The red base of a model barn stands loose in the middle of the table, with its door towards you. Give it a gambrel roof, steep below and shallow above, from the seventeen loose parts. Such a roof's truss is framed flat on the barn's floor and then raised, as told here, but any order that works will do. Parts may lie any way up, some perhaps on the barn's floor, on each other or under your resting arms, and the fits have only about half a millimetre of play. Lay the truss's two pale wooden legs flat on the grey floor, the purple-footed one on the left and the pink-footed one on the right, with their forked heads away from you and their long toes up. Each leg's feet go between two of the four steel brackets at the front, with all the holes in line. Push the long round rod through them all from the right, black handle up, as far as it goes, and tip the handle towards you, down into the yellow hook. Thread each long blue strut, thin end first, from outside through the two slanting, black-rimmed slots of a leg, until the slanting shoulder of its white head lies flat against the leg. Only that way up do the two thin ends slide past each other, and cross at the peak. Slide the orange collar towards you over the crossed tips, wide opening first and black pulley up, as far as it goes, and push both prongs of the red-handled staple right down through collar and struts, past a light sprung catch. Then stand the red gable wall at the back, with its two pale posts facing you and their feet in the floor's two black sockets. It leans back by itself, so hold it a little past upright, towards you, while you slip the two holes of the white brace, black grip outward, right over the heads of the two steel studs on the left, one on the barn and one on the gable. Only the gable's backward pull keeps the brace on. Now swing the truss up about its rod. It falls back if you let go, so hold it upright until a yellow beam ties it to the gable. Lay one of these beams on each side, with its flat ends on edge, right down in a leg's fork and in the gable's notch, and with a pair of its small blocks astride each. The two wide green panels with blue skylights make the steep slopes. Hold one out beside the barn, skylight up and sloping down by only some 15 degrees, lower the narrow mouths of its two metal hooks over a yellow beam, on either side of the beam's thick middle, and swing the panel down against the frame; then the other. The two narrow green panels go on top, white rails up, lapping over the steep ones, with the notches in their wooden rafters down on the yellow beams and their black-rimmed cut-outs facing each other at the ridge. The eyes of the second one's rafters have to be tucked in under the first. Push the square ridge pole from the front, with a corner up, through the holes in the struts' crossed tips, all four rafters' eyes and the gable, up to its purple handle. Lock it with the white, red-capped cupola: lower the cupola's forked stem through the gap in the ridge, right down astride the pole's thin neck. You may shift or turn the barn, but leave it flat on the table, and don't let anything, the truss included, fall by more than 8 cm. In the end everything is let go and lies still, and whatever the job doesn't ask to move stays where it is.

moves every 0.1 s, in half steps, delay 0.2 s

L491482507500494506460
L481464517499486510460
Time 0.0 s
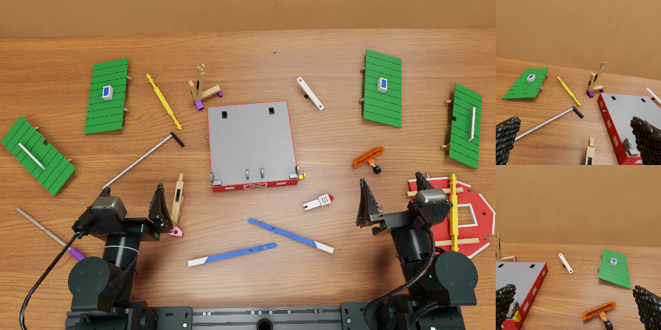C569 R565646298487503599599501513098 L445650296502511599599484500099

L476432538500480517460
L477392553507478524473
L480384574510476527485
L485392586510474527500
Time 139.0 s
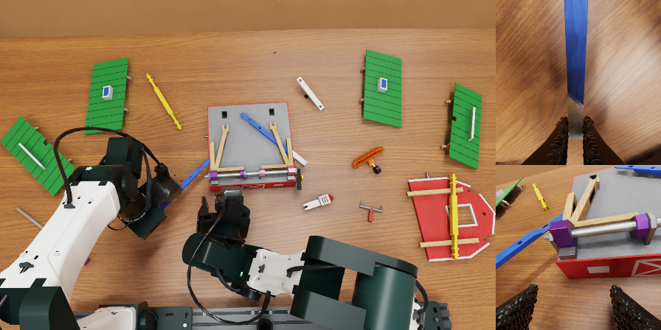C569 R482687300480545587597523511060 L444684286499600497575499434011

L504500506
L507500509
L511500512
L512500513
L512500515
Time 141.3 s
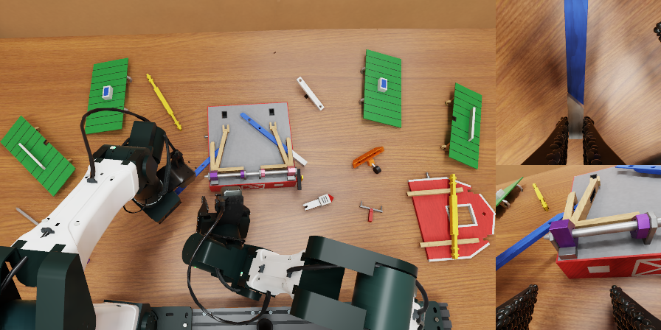C569 R482687300480545587597523511060 L451684294498600496575499434011

L537500539
L537500539
L537498539
L535498538
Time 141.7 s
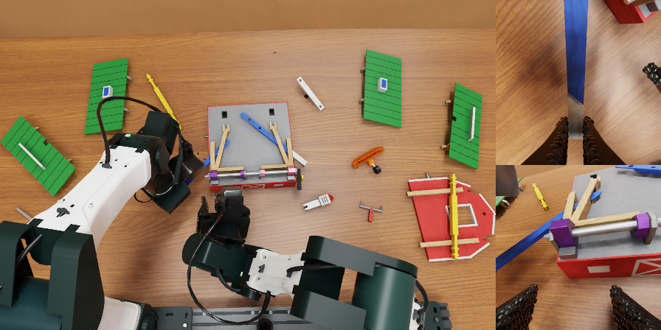C569 R482687300480545587597523511060 L456685300498600497575499434011

L535498538
L534498537
L534498537
L532498535
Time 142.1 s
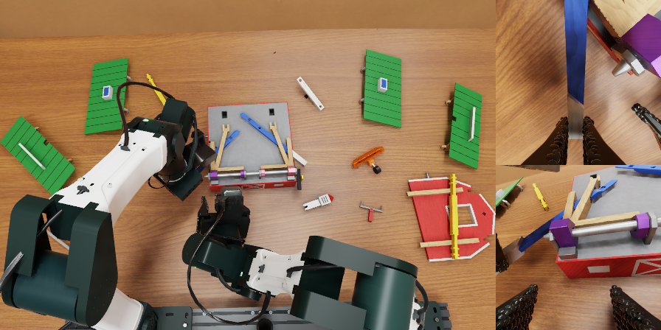C569 R482687300480545587597523511060 L462685307498600497575499434011

L530498534
L529498531501498498490
L524498528
L520498522
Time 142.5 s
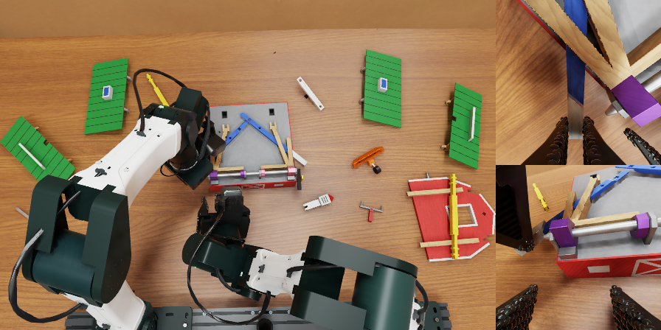C569 R482687300480545587597523511060 L467685312498600497575499434011

L517498519
L516498516
L514498515
L514498515
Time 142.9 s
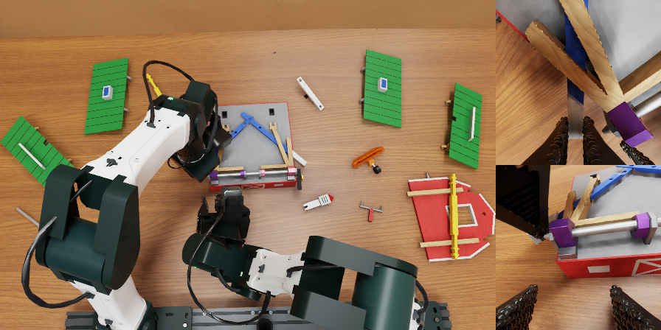C569 R482687300480545587597523511060 L470685315498600497576499434011

L514496515501502496490
L514496514
L509496510
L508496507
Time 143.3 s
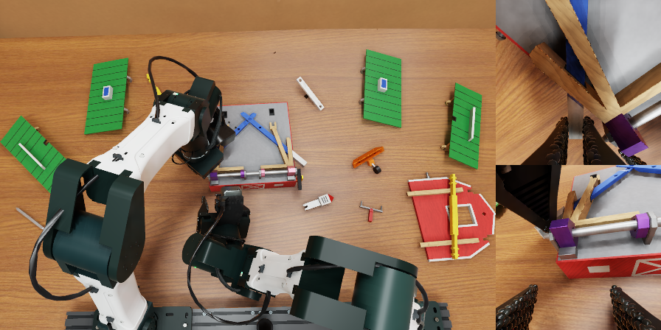C569 R482687300480545587597523511060 L471685317498600497576499434011

L507496505
L507496505
L507496505
L507496505
L507496505
L507496505
L505496504
L505496504
L505496504
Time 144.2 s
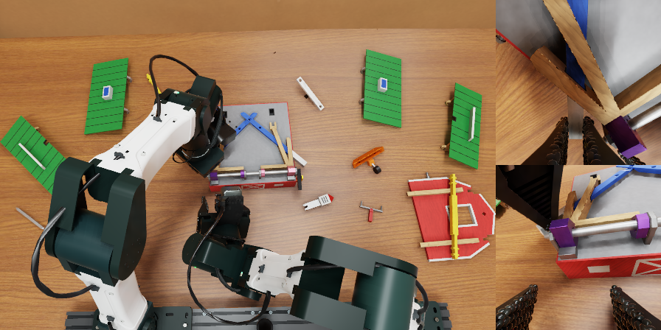C569 R482687300480545587597523511060 L472685317499600496575498434011

L505496504
L505496504
L499498502500500500490
L496500501
L496500501
L496500501
L496500501500500500514
L496500501500500500507
L494500500
L492506493
L490506492
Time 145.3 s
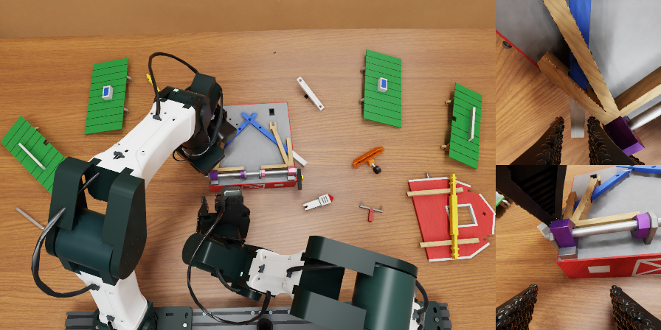C569 R482687300480545587597523511060 L472684319500600497575498434018

L493506491
L493506491
R509492499490504509483 L493506491
R515484499482510521483 L493506491
R538464501476518527491 L493506491
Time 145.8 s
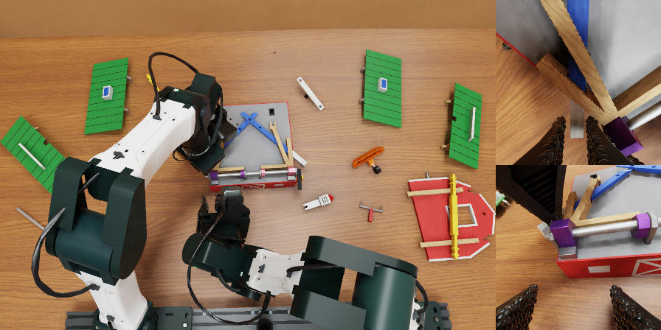C569 R482688299480546587597522511051 L472684319500600497575498434018

R554438504474526533500 L494504494
R545438510482526532500 L494502498
R552446516487528525500 L497486501
R567458515487528512500 L497470503
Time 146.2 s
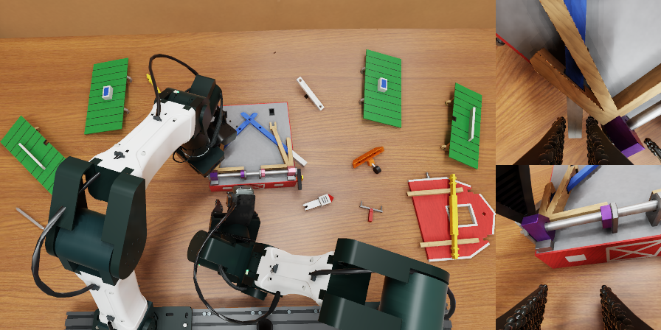C569 R489684298484556581596529499043 L472685317500600496575497434018

R582454520488530509500 L499456508504498501500
R554456521495524513500 L502456518509498499500
R557460524496524511500 L509446522511496498500
R570468529492526504500 L515436518510492495500
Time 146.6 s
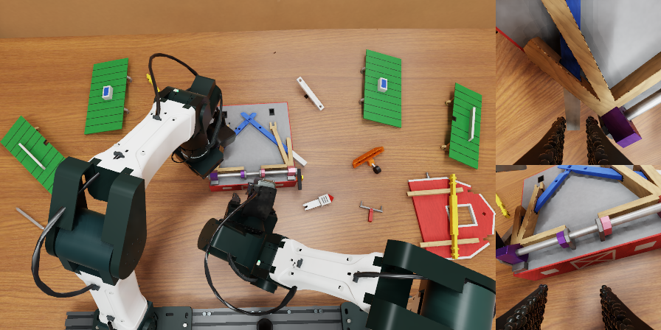C569 R500680299494562578595528485043 L471683316499600494575497434018

R583460536491530501500 L519428517510490495500
R553460529497522508500 L517440519511490493500
R545458535499522510500 L533458522513484488500
R553458542495526509500 L545474524515476482500
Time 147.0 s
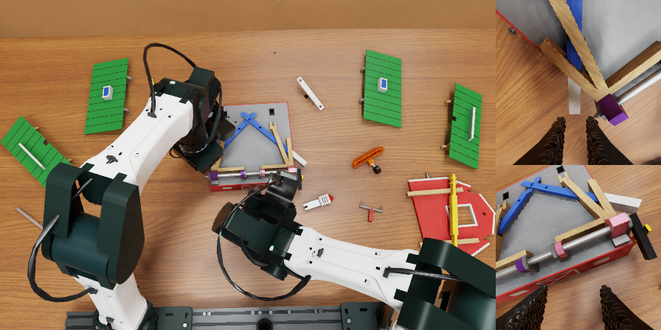C569 R512678302507567574593522471043 L472677317499600495576497436018

R564458548493530508500 L553478525516472480500
R562458552492532512500 L559480525519468477500
R564462552489532513500 L561486519518464474500
R554468546491528514500 L552490510512468479500
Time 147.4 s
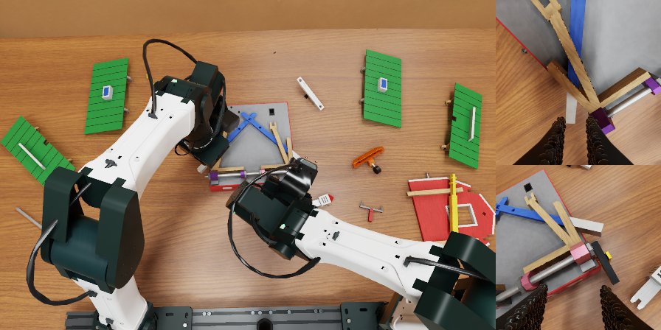C569 R523677307519572567589516457043 L478676322506600504582497443018

R554474545488528515500 L554492508511466476509
R559480544482530515500 L561492513514462473509
R544482537487524512500 L549488507510470478505
R542494536483522513500 L552486503508468477500
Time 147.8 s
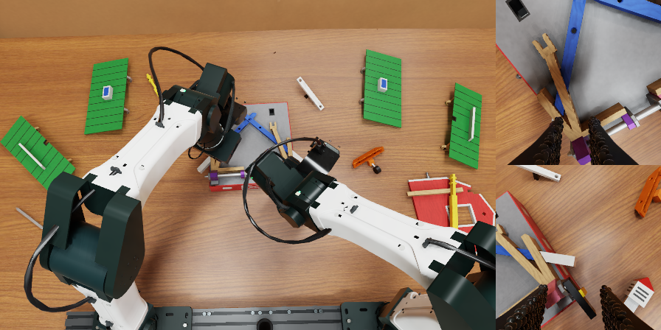C569 R534675313527579555580514442043 L486677326516597517589493455026

R548506532473524510500 L558486510512464472500
R561512536466528511500 L568484511514460467500
R559516536468528514500 L568484505512456466500
R559520531468526514500 L564484504511456463500
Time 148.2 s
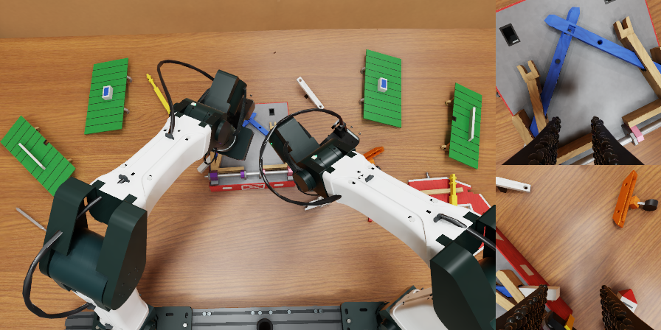C569 R543675318532586539570506429043 L495677329524593529593486467026

R560524528466524513500 L563486503509456463500
R563528524465522509500 L556486503507456462500
R569530522466520507500 L554486502505458461500
R545520518478512507500 L534488501501468473500
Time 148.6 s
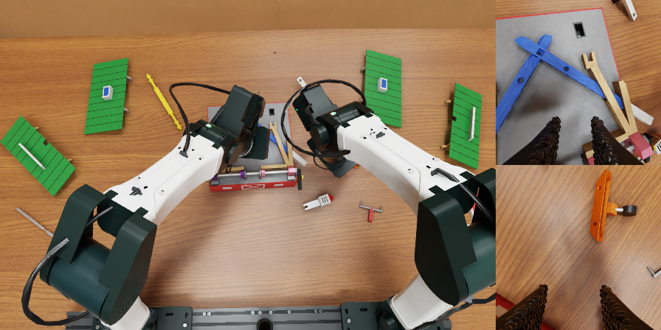C569 R554680321533593515557493418043 L507676330535583542594470482026

R540516514483510505500 L532488501501468473500
R539512510485508501500 L539486505507466468500
R535508510489506500500 L546486501507464462500
R525504507496504501500 L543488498504464459500
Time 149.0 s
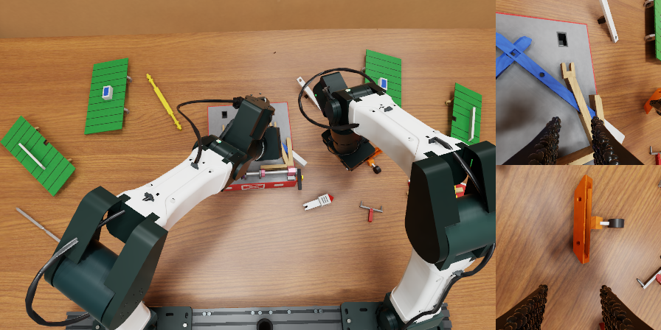C569 R561684323532595500551483416043 L514675332541575552589455493026

R511496506 L534488499502464458500
R508492507 L530490498500464458500
R508492507 L527492497500466458500
R508492507 L525494496498466457500
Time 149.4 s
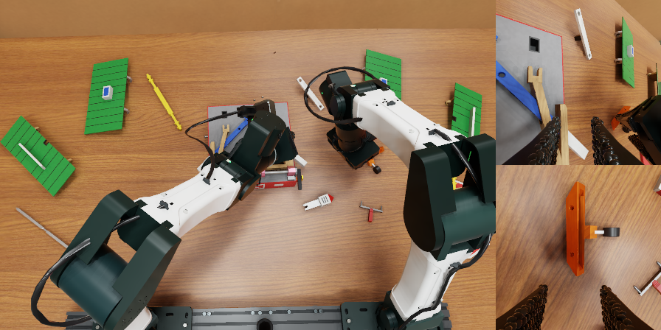C569 R563686323533595497549480415043 L522672332549560564577436500026

R508494507 L519498494496468456500
R505494504 L515500495496470458500
R503496503 L509504493494472458500
R500498500 L505500493494472458500
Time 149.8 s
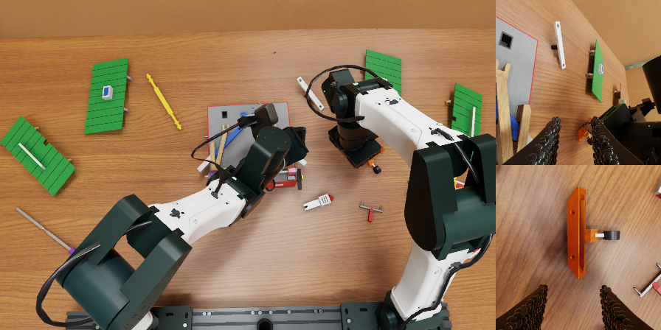C569 R563685323532595497549481415043 L528665332553542573558418505026

L501496492494474456500
L496494492494474456500
L493494491493476455500
L489494490493478455500
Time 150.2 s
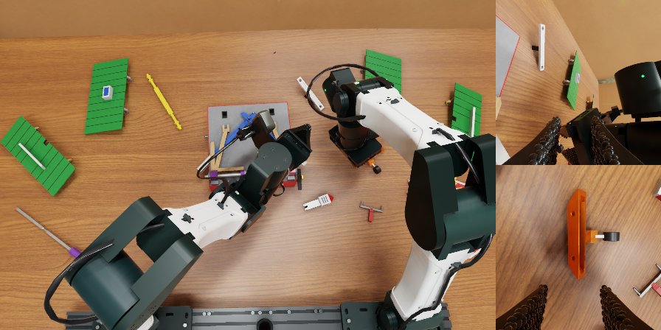C569 R563685324532595497549481415043 L529660330554525581534406506026

L485490488493478453500
L481492487493478455500
L477492486493480455500
L475492487493482455500
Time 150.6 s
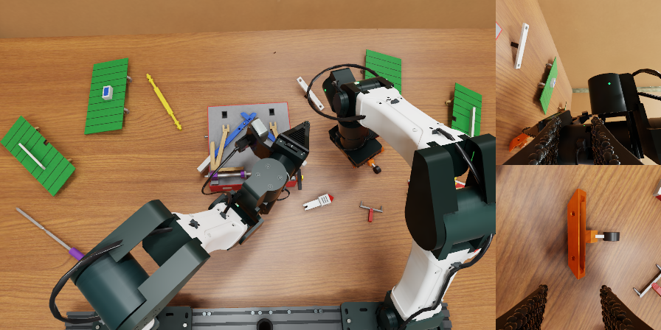C569 R563685324532595497549481415043 L528653328550509586509401506026

L481502493492486468500
L483506494492488474500
L486506491493490476500
L489504490495492479500
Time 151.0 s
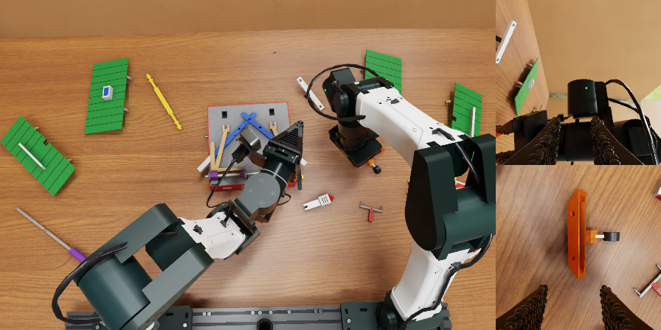C569 R563685324532595497549481415043 L525648326545499589488401504026

L490506492494494481500
L493508495495494485500
L494506494496496488500
L496504492498498489500
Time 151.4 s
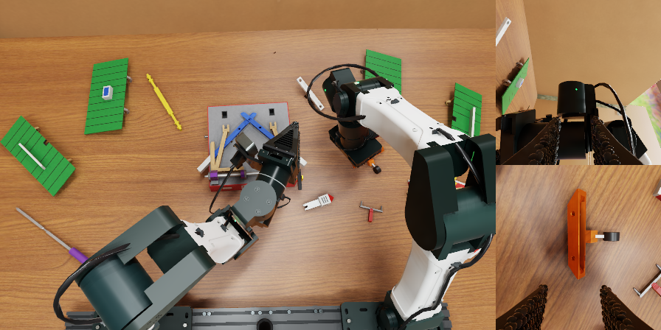C569 R563685324532595497549481415043 L523646325541494591478403504026

L495502490500498487500
L499502491500498489500
L502512494496500494500
L503516499
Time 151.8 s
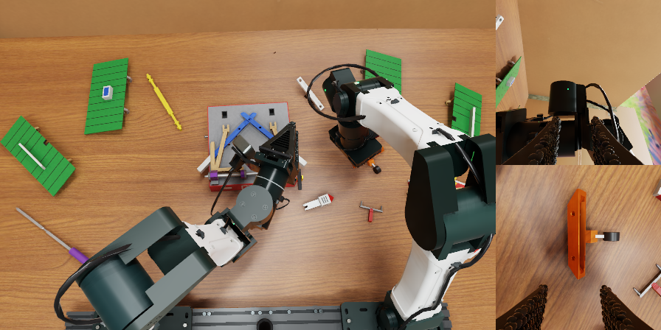C569 R563685324532595497549481415043 L521644324540489591472404501026

L503516499
L503514499
L502514501
L503514499
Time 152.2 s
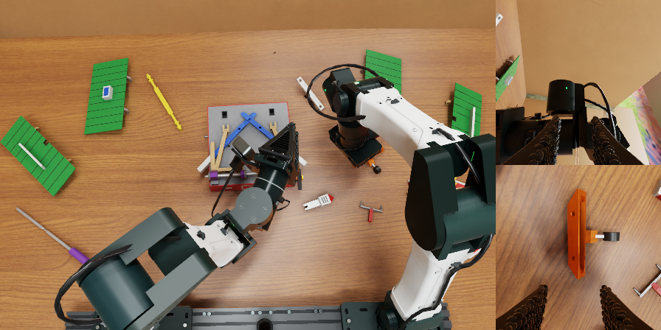C569 R563685324532595497549481415043 L521644323540490591471404502026

L503512499
L503508499
L502504501
hold
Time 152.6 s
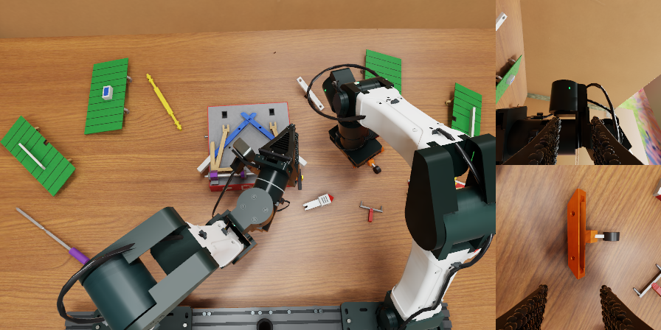C569 R564685324532595497549481415043 L522646323540491591470405503026

hold
hold
hold
R508514501
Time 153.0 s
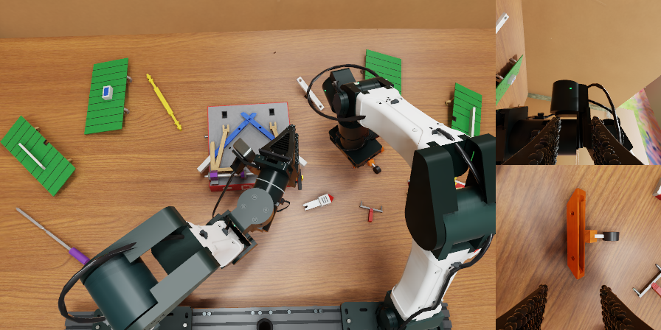C569 R564685323532595497549481415043 L522646323540491591470405503026

R513526498498498499500
R513524498
R513526498
R513530500
R511532498
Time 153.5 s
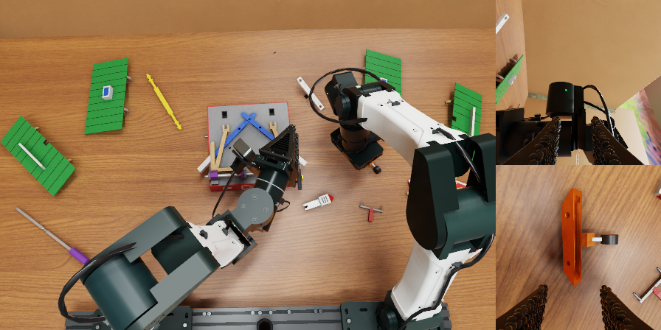C569 R565688323532595497549481415043 L522646323540491591471405504026

R509526499
R509528499
R509532499
R510536497
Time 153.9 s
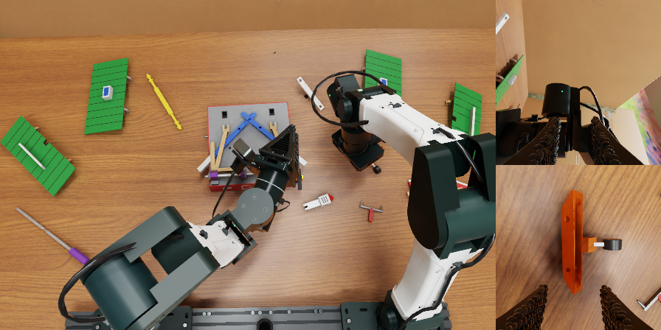C569 R566689323531595498549482415043 L522646323540491591471405504026

R510540495494500498500
R508534494494500498500
R508528494492500497500
R506524496492498497500
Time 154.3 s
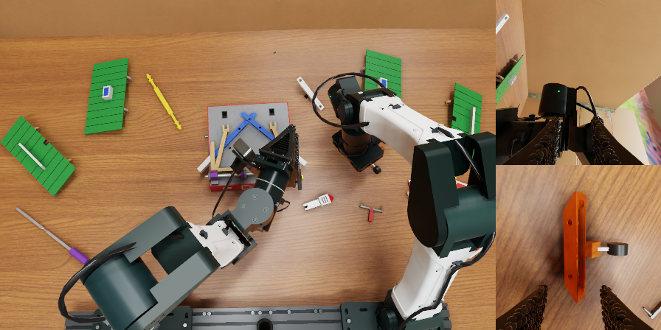C569 R567692323531595499549483414043 L522646323540491591471404504026

R505522498494498498500
R505520498494498498500
R505520498494498498500
R505518498
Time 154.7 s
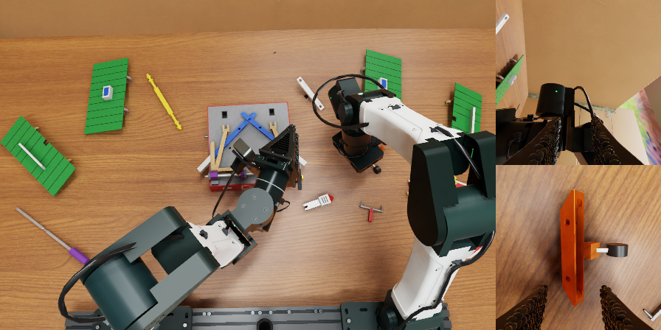C569 R567692323531595498549482415043 L522646323540491591471404504026

R502510501
hold
hold
R501500503501500498466
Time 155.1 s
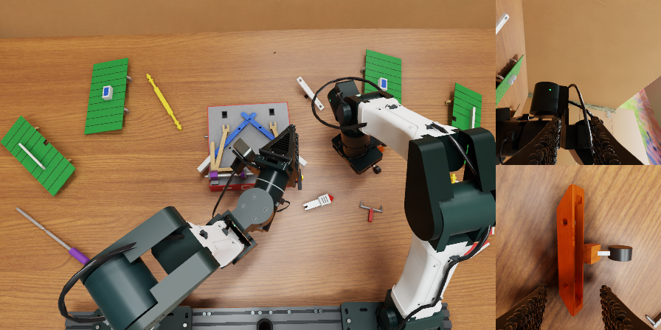C569 R567694323532595496549480415043 L522646323540491591471404504026

R501500503501500498466
R501500503501500498485
R501498503501500498490
R501498503501500498490
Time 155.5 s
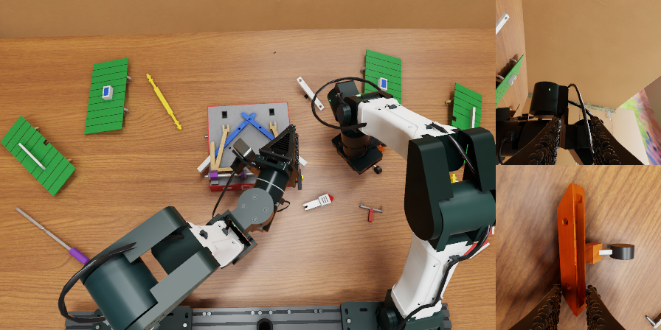C569 R567695323532595496549480415019 L522646323540491591471404504026

R501498503501500498490
hold
hold
hold
hold
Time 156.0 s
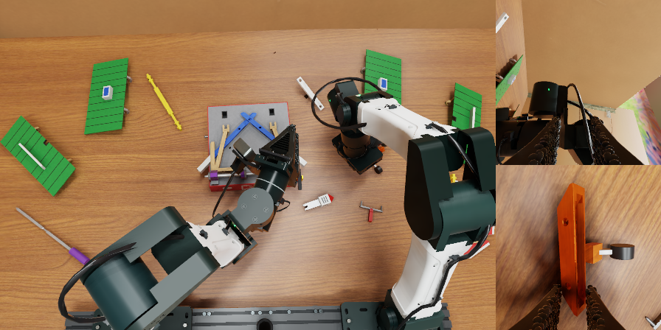C569 R568695323533594496549480415019 L522646323540491591470405503026

R493476502501502504490
R487454502501504509490
R472446507504510525490
R457444514508518539490
R444444521510526550490
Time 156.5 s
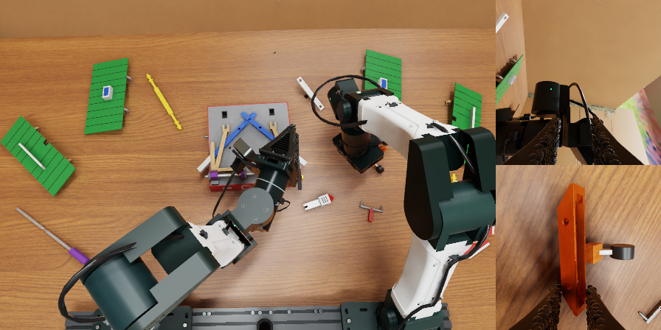C569 R567692322532595493549478416019 L522646323540491591470405503026

R438442525512530555490
R432440525512532557490
R429436522509532558490
R424430524508532560490
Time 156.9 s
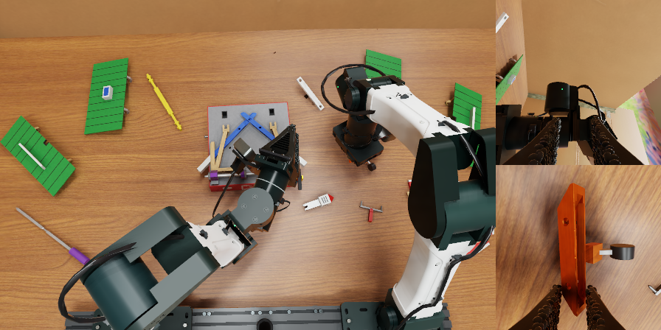C569 R561689325511599491542488410019 L522646323540491591470405503026

R422424523508532560490
R421414525507532560490
R422406523504530561490
R421398525505530563490
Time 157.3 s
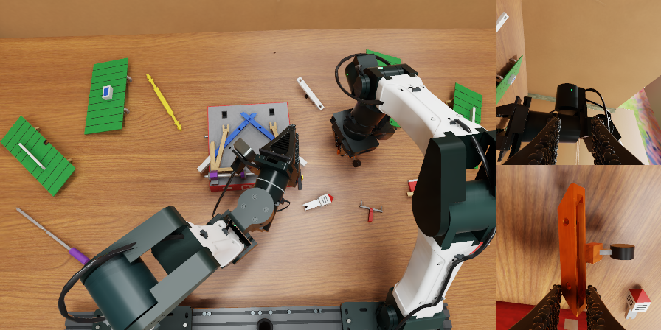C569 R552683328486599492531496405019 L522646323540491591470405503026

R422396523503528563490
R423388520501528564490
R425380520501526564490
R429374515498526565490
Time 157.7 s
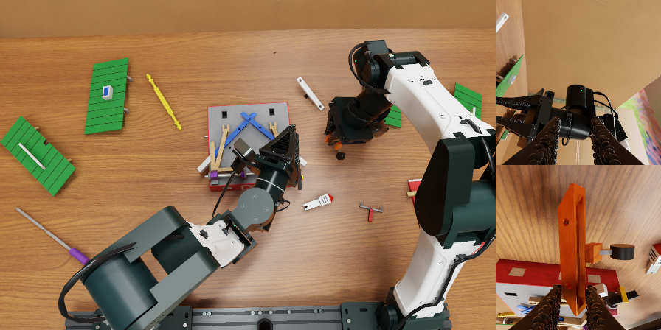C569 R543674332461592495518502402019 L522646323540491591470405503026

R430370511496524564490
R433362508494522566490
R435354505494520566490
R436350501495516564490
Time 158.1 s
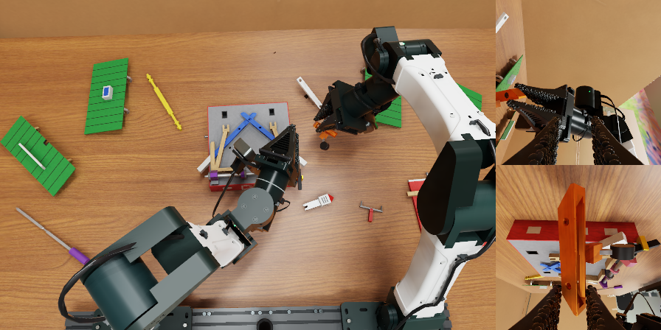C569 R535662335439579497505501400019 L522646323540491591471405503026

R436346495493514563490
R448358492498510552490
R458372487502506543490
R469398485504502531490
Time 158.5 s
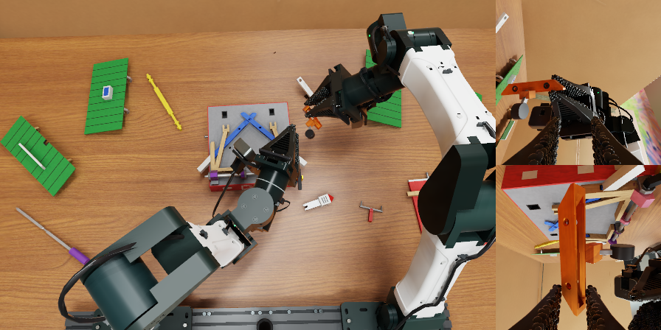C569 R528649337422563499498496400019 L522646323540491591471405503026

R476418485505500523490
R480432484504500518490
R484438486505500517490
R484438486505500517490
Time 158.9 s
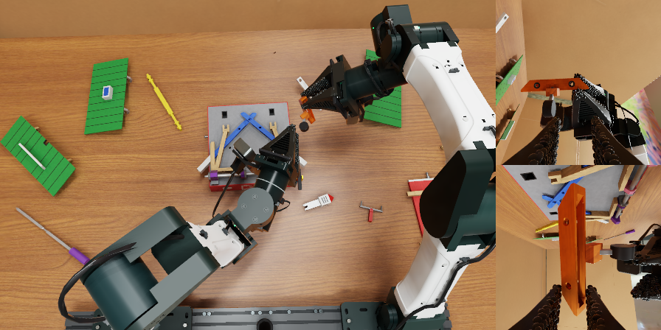C569 R526644337418558500496495400019 L522646323540491591471405503026

R484440484507498515490
R488446487506498513490
R491464490505498510490
R494486498502500507490
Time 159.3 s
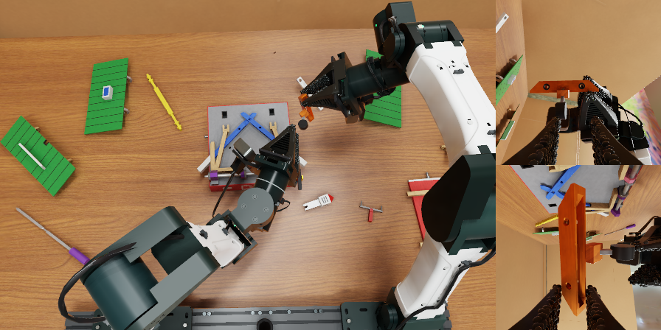C569 R525638336416554502496496400019 L522646323540491591471405503026

hold
R500506500
R501508498
R503508499
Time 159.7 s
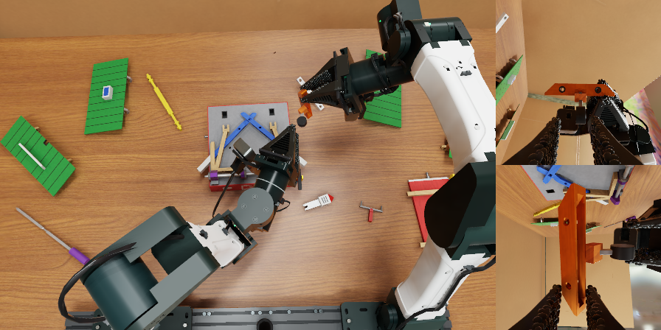C569 R524635336414551502496497400019 L522646323540491591471405503026

R501508498
R501506498
R501504498
hold
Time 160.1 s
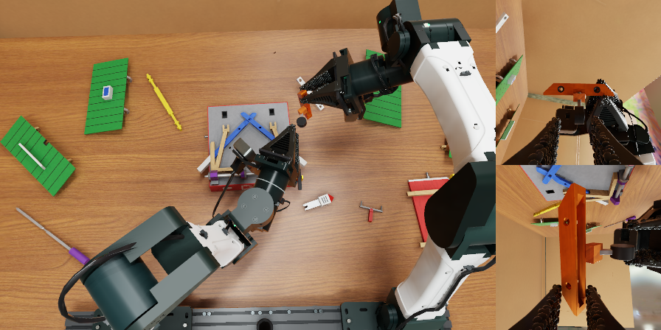C569 R524636335414551502496497400019 L522646323540491591471405503026

hold
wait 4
L507498515
L513494528501502503500
L515494529
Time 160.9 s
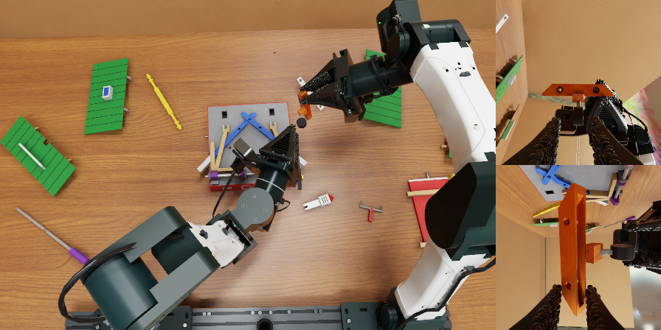C569 R524636335414551502496496400019 L522646324540491591471404504026

L511494529
L510498527
L508498524
L507498517
